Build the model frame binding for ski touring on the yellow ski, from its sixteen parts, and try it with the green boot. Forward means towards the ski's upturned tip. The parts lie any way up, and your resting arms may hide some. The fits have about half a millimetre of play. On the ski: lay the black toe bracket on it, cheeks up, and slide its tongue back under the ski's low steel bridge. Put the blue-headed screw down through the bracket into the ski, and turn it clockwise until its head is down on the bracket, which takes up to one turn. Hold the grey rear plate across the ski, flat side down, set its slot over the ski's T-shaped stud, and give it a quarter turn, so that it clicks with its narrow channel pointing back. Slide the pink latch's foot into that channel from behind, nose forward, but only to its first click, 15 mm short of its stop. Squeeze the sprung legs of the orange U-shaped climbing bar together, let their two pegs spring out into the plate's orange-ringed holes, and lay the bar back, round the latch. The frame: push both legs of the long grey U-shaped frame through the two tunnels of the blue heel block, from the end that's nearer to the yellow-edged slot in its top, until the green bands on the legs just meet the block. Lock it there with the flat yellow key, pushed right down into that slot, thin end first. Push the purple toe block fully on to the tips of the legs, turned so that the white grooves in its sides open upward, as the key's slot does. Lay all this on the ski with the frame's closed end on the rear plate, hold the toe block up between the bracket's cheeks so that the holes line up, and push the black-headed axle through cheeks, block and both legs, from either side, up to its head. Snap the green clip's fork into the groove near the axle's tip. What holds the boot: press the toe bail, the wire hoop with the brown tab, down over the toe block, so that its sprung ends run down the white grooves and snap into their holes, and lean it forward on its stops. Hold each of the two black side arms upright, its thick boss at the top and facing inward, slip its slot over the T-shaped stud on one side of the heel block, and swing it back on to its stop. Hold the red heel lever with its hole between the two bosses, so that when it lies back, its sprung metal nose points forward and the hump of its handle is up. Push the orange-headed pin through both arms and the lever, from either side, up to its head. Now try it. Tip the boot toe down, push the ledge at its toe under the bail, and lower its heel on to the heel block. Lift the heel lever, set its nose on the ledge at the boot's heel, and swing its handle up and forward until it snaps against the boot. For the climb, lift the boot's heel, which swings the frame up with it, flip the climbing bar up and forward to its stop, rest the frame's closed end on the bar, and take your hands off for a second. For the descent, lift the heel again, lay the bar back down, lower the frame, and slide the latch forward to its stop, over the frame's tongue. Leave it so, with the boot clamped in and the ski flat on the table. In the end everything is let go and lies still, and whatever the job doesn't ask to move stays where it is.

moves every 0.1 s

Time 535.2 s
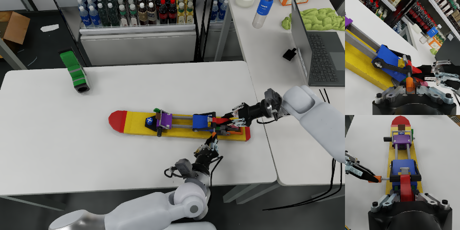C562 R549708354426567505507501600022e630631270 L543706340541536584571429495015e428686251

L500500508
L500500507
L500500508
L500500509
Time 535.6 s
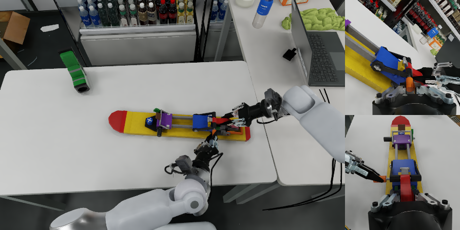C562 R549708354426567505507501600022e630631270 L543706343541536584571429496015e429686252

L500500506
L500500506
L500500507
L499500505
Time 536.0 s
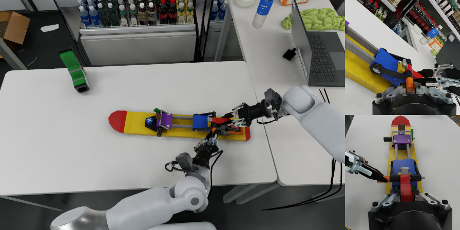C562 R549708354426567505507501600022e630631270 L543706345541536584571429496015e430686252

L499500503
L499500503
L499500503
L499500502
L499500502
L499500503
L499500503
L499500503
L499500503
L499500502
L499500502
L499500503
R500500500500500500514 L499500502500500500532
R500500500500500500508 L500500501500500500532
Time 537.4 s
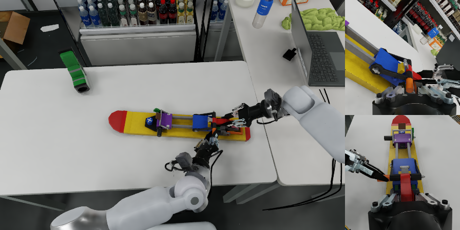C562 R549709353427568504507502600026e630631270 L543706345541536584571429496028e430686252

R499499501500501500505 L500500501500500500526
R499496502 L501500499500500500508
R505491502 L498497492
R512487502 L494494485
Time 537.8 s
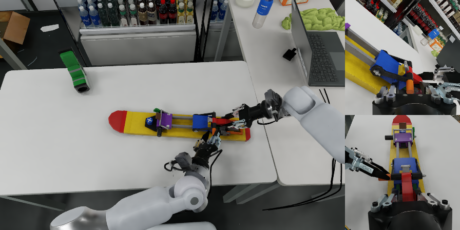C562 R551708353427568504507502600029e631631270 L542705344540536584571430496045e429685252

R516483502 L493492479
R516481501 L493492477
R513479501 L490485481
R510477502501500500500 L487479485499500501500
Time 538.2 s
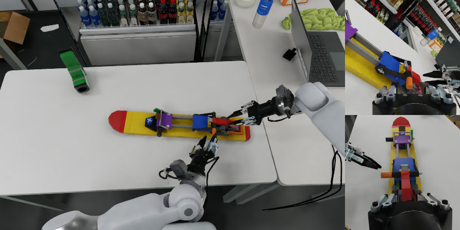C562 R557702352427568504507502600029e634628267 L537701337540537584572430497045e424684250

R507485502500499496500 L479480497499499503500
R507494502500499493500 L474482508499499504500
R505499501500499492500 L468487514499497505500e484493498
R502499501500500495500 L481490508e491498496
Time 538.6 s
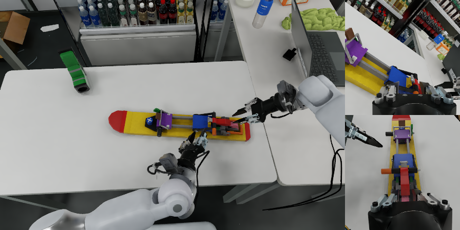C562 R560700353433575503507502600029e634625268 L526695340535541585576435500045e418681250

R500499501500500497500 L481494507499499502500
R502502501500500495500 L473496510498498504500
R502503501500499495500 L466491516499497505500
R499500501500499497500 L479493509500499503500
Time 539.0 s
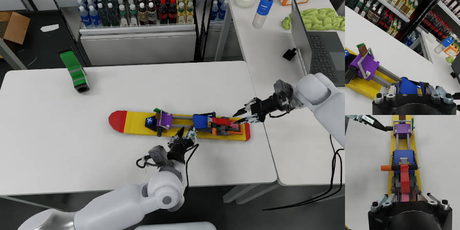C562 R561701353438578502506502600029e634623268 L515693345530544584579439504045e412678250

L478495509500498503500e491496497
R500498502 L474497511498498505500e489495496
R499498501 L467496514498497505500
R499498501 L477495510500498503500
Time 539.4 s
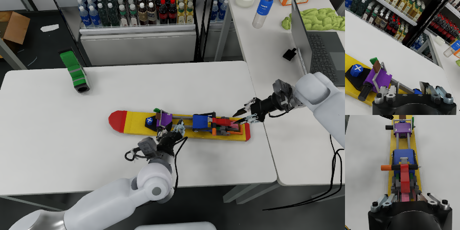C562 R561701353439579502506502600029e633623269 L504692349524548584583444508045e408675249

L478497509500498503500
L473499511498498505500
L466497515498498506500
L477497511500498503500
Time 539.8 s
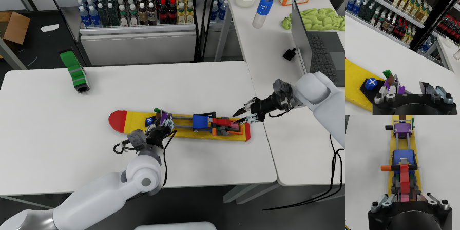C562 R561701353439579502506502600029e633623269 L493691354519551584586450511045e403671249

L477499510500498503500e493497495
L472500511498498505500
L464500515498497505500
L477499511500498503500
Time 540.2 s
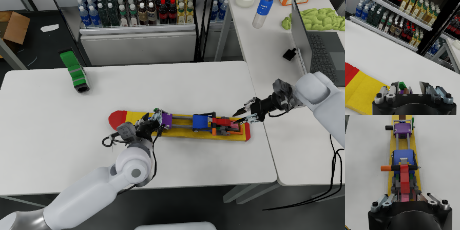C562 R561701353439579502506502600029e633623269 L482691358513554583588455515045e399668248

L477500511499498504500
L473501512498498505500
Re499495502 L464499516499497506500
Re499494502 L476500510499498504500e496498496
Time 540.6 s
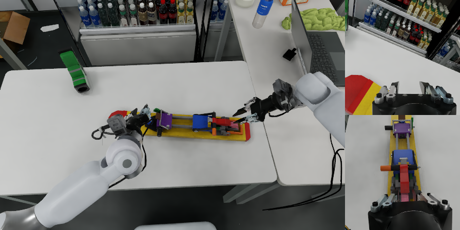C562 R561701353439579502506502600029e633622269 L471691363507556583591462518045e396665248

L477500510499498503500e497499496
L472502511499497504500
L465502514498497505500
L477500510499498504500
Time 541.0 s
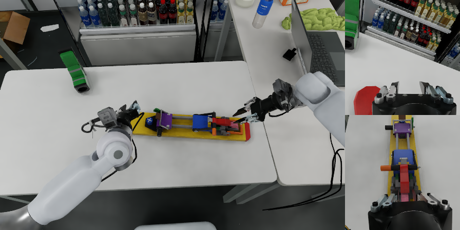C562 R561701353439579502506502600029e633622269 L460691368501558582592468522045e394663247

L476499511499498504500
L472502512498498505500
L464501515499497505500
L477501510499498503500
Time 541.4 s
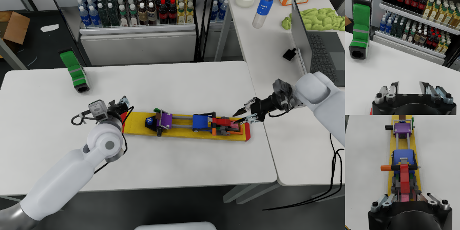C562 R561701353439579502506502600029e633622269 L448692373495559580593474525045e392660247

L476502509499498504500e500500499
L472502512499498505500e500500500
L466504514498497505500
L476503509498498503500
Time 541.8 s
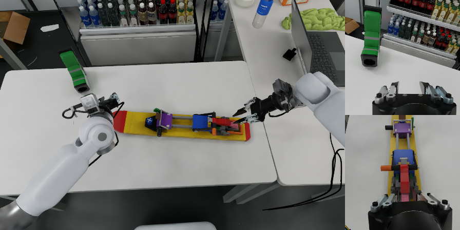C562 R561701353439579502506502600029e633621269 L437692377489561579594480529045e392659247

L475501510499497504500
L472503512499498505500
L467504514498497505500
L476504509499498504500
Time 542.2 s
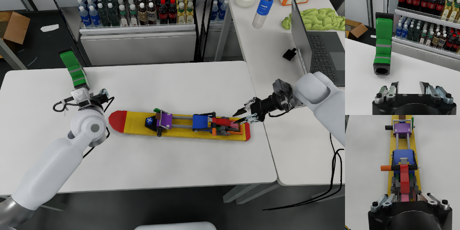C562 R561701353439579502506502600029e633621269 L426693382482561577594486532045e391657249

L477505509499498504500
L472509510498498505500
L466508513498497506500
L477506509498498504500
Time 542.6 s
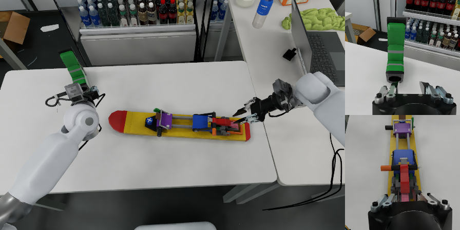C562 R561701353439579502506502600029e633621269 L415695385476561576593493535045e391656250

L479508510499498503500
Re499495502 L479510513499498504500
Re499494502 L477512511498498504500
L483510509499499503500
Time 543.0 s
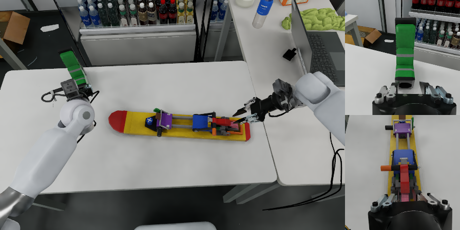C562 R561701353439579502506502600029e633620269 L405698390471561574592499538045e392655252

L488507506
L495508506e501494506
L497507507e502494508
L497507507
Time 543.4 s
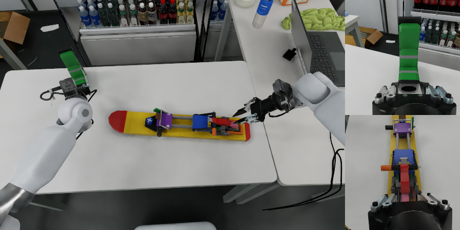C562 R561701353439579502506502600029e633620269 L402700393470561573592499538045e393653254

L498507506
L499506505499500501500
L499506505
L499506505
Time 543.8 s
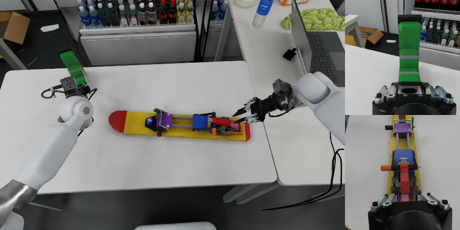C562 R561701353439579502506502600029e633620269 L401702396469561573592500539045e394654256

L499505504
L499503501
L501502500e498495502
L502502500e498495501
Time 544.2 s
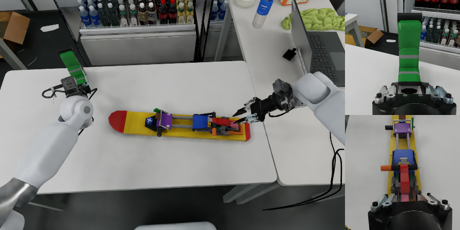C562 R561701353439579502506502600029e633620269 L401703396469561573592500539045e395653257

hold
hold
hold
L499505504500500500524
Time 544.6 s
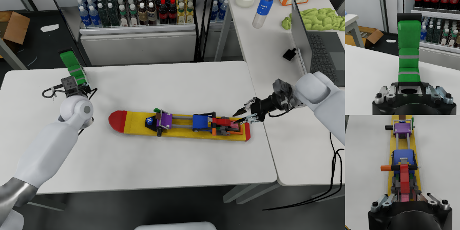C562 R561701353439579502506502600029e633620269 L401704397469561573592501539049e395653258

L497509508500500500524
L496512511500499500516
L495511512
L496509510
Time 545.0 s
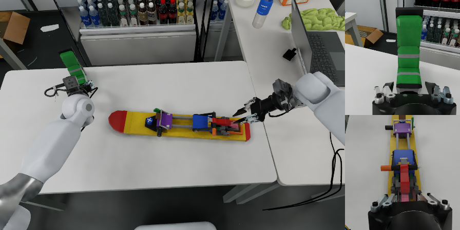C562 R561701353439579502506502600029e633620269 L399708401469561573592500539068e398654260

L496505506
L497504506
L498504506
L498505506
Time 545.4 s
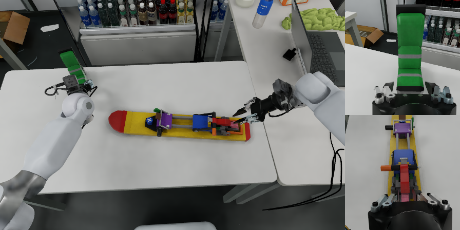C562 R561701353439579502506502600029e633620269 L398710403469561573592500539069e400654262

L498505506
L498504505
L498503505
L499502503
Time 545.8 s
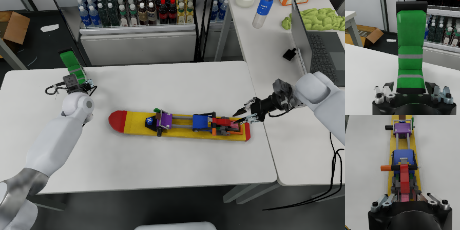C562 R561701353439579502506502600029e633620269 L397711405469561573592500539069e401654264

hold
hold
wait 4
L501498501
L501498502
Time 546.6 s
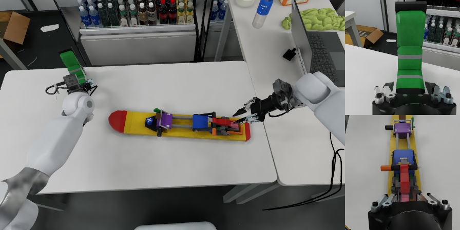C562 R561701353439579502506502600029e633620269 L397711405469561573592500539069e401654264

L501498501
hold
hold
hold
L500501499500500500471
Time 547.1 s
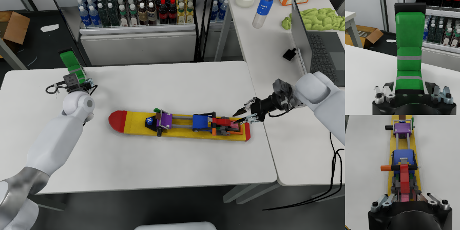C562 R561701353439579502506502600029e633620269 L398711406469561573592500539064e401654264

L500500500500500500471
L500500500500500500480
L500501500500500500486
L500501500500500500486
L500500500500500500486
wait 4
L500487500
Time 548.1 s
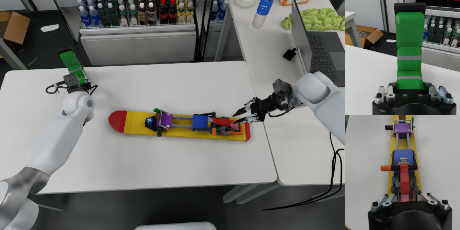C562 R561701353439579502506502600029e633620269 L398711405469561573592501539054e401653264

L500473500
L502465501499505503490
L505462503497511506490
L508468501496514509490
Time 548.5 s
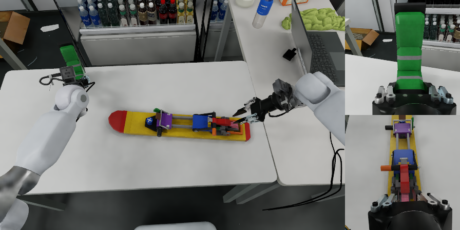C562 R561701353439579502506502600029e633620269 L399701404472564572595509529054e397648263

L510473500495515509490
L512477498495515509490e487470501
L511475498496515509490e487466501
L510476498495516510490
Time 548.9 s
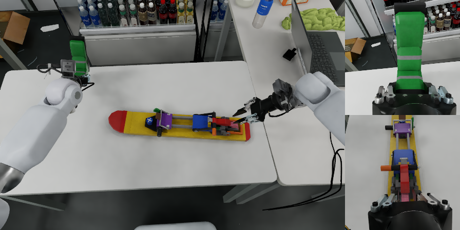C562 R561701353439579502506502600029e633620269 L404694402481568571597522505054e392637263

L511477498495516510490
L512477498496515509490
L510476497497516510490
L509478496497516510490
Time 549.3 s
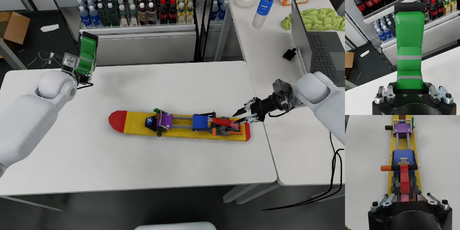C562 R561701353439579502506502600029e633620269 L409687401489571569592534480054e389621264

L509479496497516509490
L511479497497516509490
L511480497498516509490e502467501
L513481497498517508490
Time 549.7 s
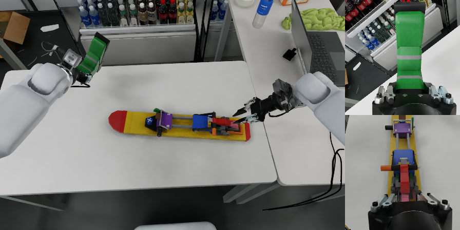C562 R561701353439579502506502600029e633620269 L414682398496575566579542456054e389609264

L515481496498517508490
L515483497499517508490
L516484497500517508490
L517485496500517508490e507474501
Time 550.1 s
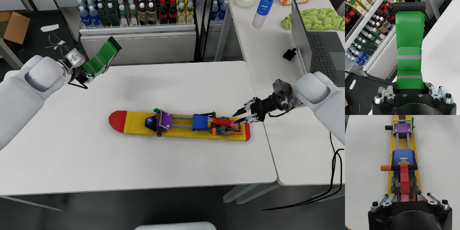C562 R561701353439579502506502600029e633620269 L420678396503577564563548439054e390602264

L518486495500517507490e508474501
L517486495500518508490
L516488495500517508490
L517488495501517507490
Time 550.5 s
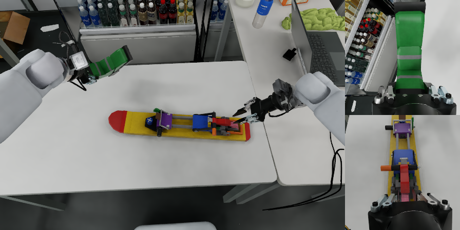C562 R561701353439579502506502600029e633620269 L428674393512579560536553423054e393593265

L518488495502518506490
L518490495501518506490
L519491495501517506490
L519490496503517506490
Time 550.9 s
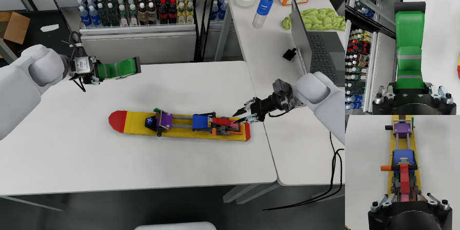C562 R561701353439579502506502600029e633620269 L436672390520580556509555417054e395590265

L517490495503517506490
L519492494503518506490
L520492495503518505490e502500502
L520493494503517505490e501502502
